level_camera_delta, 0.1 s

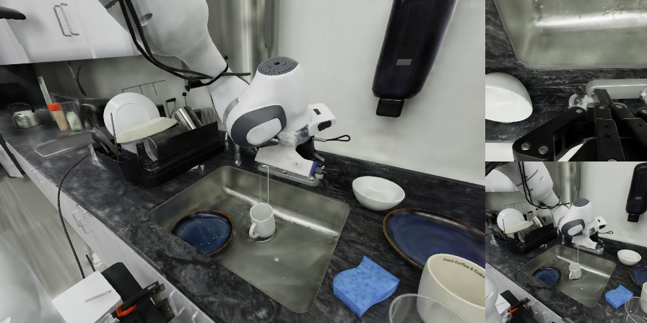R 169 323 544, 32 87 38, -77 0 63, 0. Camera 452, -2 46 89, 100 5 0

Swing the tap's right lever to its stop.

R506503507500500500500
